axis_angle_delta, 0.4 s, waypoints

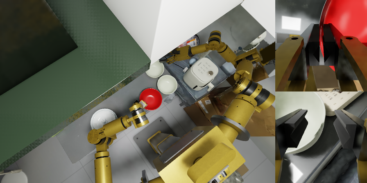R 521 -333 116, 49 51 -70, 64 -76 -10, 37. L 313 -8 87, 3 -20 -98, 17 -96 20, 4. Camera 213 122 1244, 18 -14 -97, -59 -81 0

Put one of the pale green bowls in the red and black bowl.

right gripper: 3.6
left position: 0.4 0.0 2.9; rotation: -0.33 -0.84 0.43 0.6; gripper: 0.0
